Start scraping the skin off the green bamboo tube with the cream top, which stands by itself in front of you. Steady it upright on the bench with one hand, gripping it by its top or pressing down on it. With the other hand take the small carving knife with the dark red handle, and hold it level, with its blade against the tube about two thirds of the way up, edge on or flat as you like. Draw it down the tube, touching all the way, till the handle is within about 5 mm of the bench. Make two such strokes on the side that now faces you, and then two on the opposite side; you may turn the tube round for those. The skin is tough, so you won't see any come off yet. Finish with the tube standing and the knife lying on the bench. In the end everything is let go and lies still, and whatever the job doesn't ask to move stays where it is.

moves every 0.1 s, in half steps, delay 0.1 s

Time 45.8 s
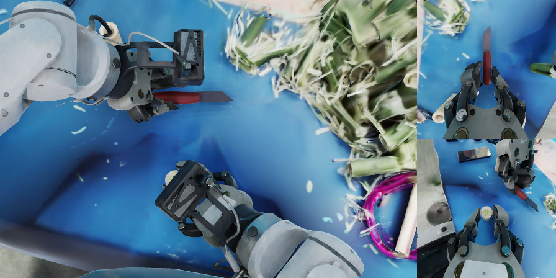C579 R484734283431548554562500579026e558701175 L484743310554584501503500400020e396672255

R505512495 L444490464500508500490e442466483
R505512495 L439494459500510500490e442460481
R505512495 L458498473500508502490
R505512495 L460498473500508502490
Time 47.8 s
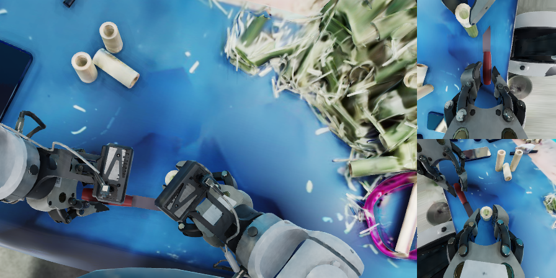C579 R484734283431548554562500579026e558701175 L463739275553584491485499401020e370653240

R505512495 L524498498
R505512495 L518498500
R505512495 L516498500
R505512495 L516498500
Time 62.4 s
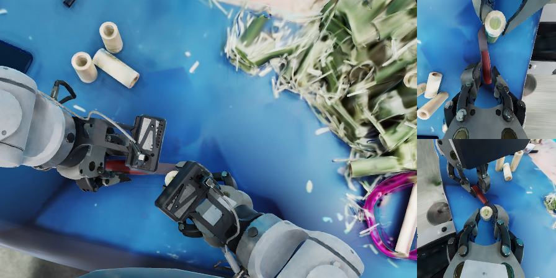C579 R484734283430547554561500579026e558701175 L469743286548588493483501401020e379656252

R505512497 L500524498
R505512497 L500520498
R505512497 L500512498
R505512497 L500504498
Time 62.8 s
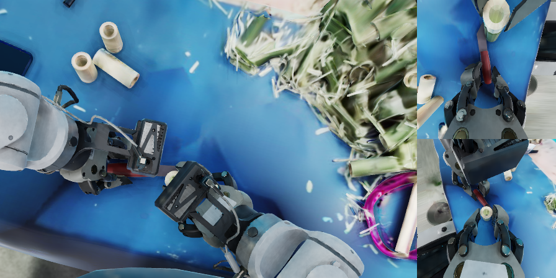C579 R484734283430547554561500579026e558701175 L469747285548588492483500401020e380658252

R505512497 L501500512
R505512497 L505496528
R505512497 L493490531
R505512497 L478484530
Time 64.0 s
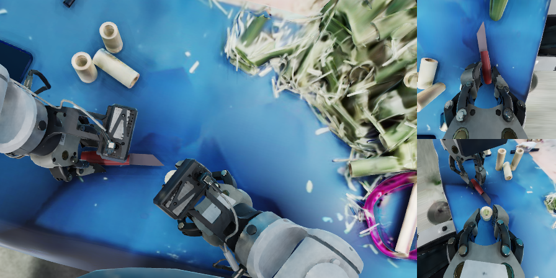C579 R484734284431549553561501579026e557701175 L460746289548587491483499402020e376654251

L480502511
L486500512
L490502511
L490506509
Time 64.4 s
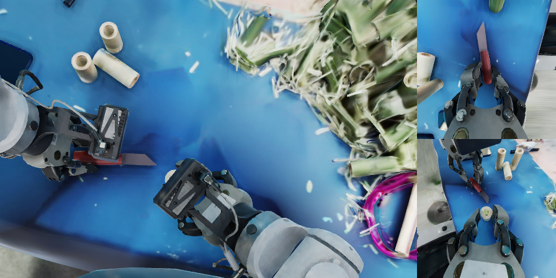C579 R484734284431549553562501579026e557701175 L457747290548588491483499401020e376652251

L492506508
L496502507
L498498509
L498498509
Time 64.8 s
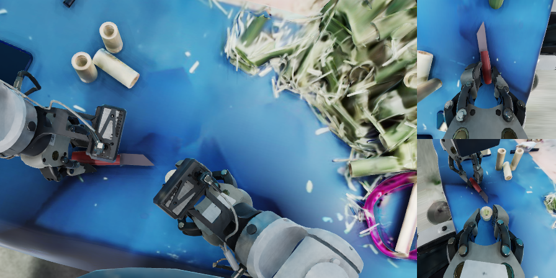C579 R484734284431549553562501579026e557701175 L456748290548588491483500401020e376652251

L498498509
L498498509
L498498509
L498498507
L498500507
L497500505
L499500504
L499498504
L499498502
L499500502
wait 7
R500498500500500500524 L500498500500498502522
R500498500500500500524 L500498500500498502522
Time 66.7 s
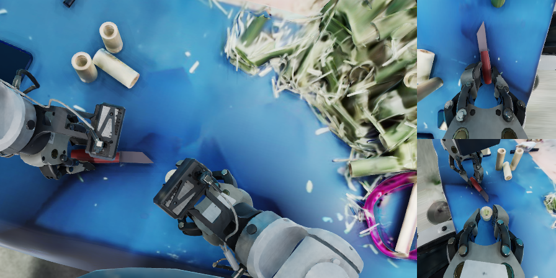C579 R484734284431549553562501579028e557701175 L456748291547588492484500401021e376652251

R500498500500500502520 L502498500498500500518
R500500500500500500505
R503492495 L499488502
R504484493 L496478501
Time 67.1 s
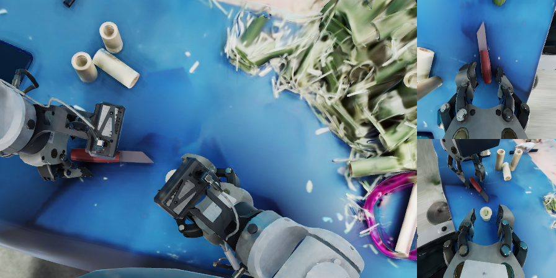C579 R484733284431549554562500579049e557701175 L456747290546588492484499401041e375651250

R515462486 L484452504
R525446477 L476432504
R531434474 L467422510
R533434473 L463420509
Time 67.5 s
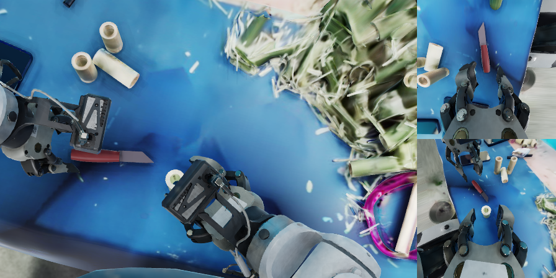C579 R488724281431549554562501579049e559700173 L451737291546588492484499401041e372646248

R524450480 L471440509
R515468486 L483460508
R508488490 L494480501
R503498495 L498492500
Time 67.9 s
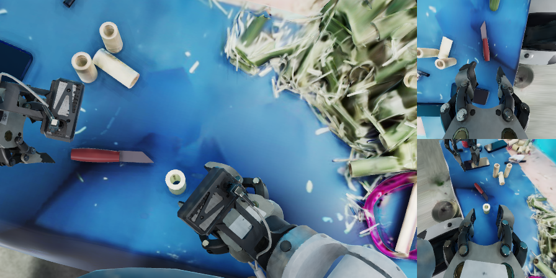C579 R492715278431549554562500579049e561699170 L446727292546588492484499401041e368640245

R499504496
R499504496
R499502496 L504498499
R499502496
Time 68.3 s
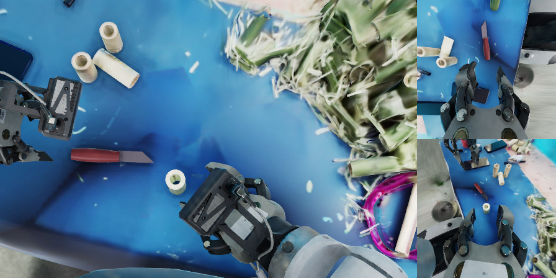C579 R493715278431549554562500579049e562699169 L446727292546588492484500401041e368639245

R499502496
R499504496
R500504498
hold
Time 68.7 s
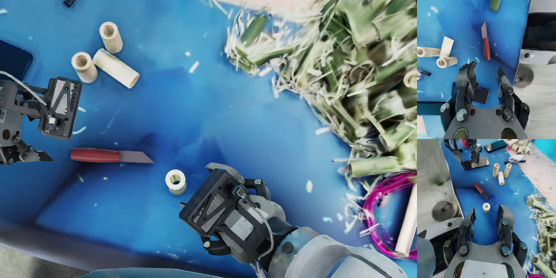C579 R493715278431549554562500579049e562699169 L446726292547588492484500401041e368639245

hold
hold
hold
hold
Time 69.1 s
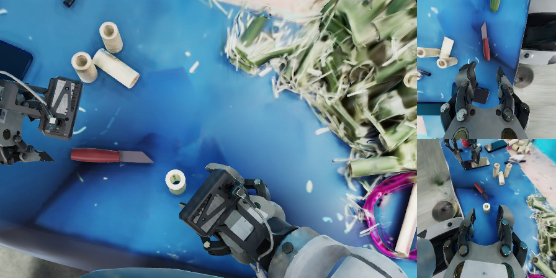C579 R492715277431549554562500579049e562699169 L446726292547588492484500401041e368639245

done
